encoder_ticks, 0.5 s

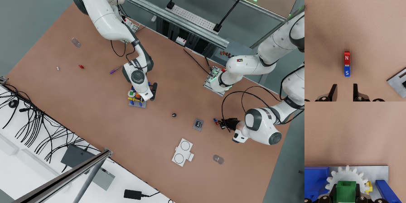R joints 34 40 23 -89 -18 127 -48, 439 30 100, 0 3 -100, 94 34 1, 29. L joints 29 -5 -3 -156 -13 136 -19, 306 652 84, -14 -21 -97, 82 -57 0, 27. Camera 594 201 971, -16 -10 -98, -51 86 -1
2430,2502,2306,1041,1843,3494,1501,29,2383,1995,2017,272,1905,3593,1829,27

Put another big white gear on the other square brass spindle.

2429,2493,2306,1029,1845,3492,1502,0,2383,1995,2017,272,1905,3593,1829,27
